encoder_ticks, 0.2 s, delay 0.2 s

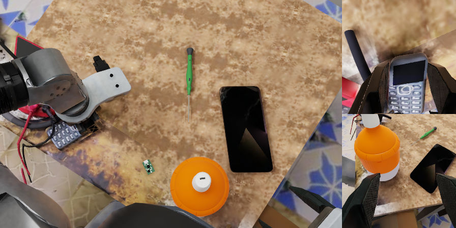R joints -4 -37 -3 -25 14 25 75, 203 -80 143, 15 89 -43, 98 -18 -2, 60. L joints -18 77 -31 -13 -75 67 5, 170 257 18, 6 -2 -100, -40 -91 0, 39. Camera 83 22 754, 23 16 -96, 58 -81 0
2006,1631,2009,1765,2209,2329,2898,60,1841,2926,1695,1901,1198,2816,2101,39

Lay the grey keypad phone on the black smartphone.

2006,1631,2009,1765,2209,2329,2898,60,1770,2876,1687,1935,1183,2875,2127,28
